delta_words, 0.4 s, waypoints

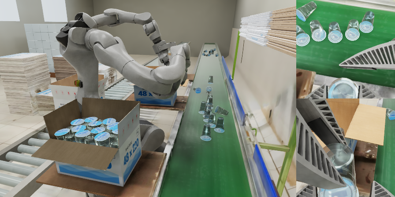R 180 364 1283, 2 62 79, 100 -1 -2, 69. L 169 319 1297, 45 89 -5, -11 -1 -99, 39. Camera 646, 0 34 94, 100 0 0

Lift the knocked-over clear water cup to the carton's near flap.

R right 55 down 66 near 130 tipnear 2 tipleft 1 open 1 L left 42 up 23 away 162 cw 5 tipright 2 close 14
